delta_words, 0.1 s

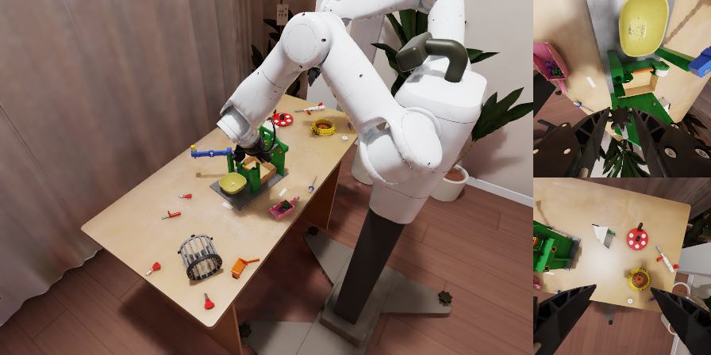R 199 564 1160, -15 98 10, 43 -3 90, 87. L -16 693 835, 25 86 44, -66 -19 73, 37. Camera 856, 0 69 72, 100 0 0

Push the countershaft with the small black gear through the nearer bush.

R right 0 tipaway 0 L left 1 down 12 tipnear 1 cw 2 close 37
